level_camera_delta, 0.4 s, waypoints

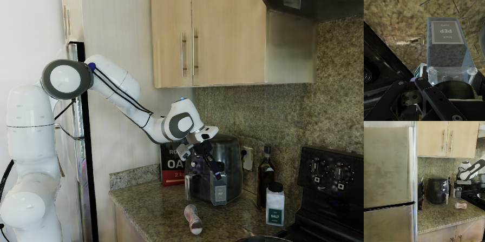R 136 354 916, 42 91 5, -13 1 99, 58. Camera 568, 0 13 99, 100 2 0

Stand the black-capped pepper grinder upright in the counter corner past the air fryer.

R357495531501468501460
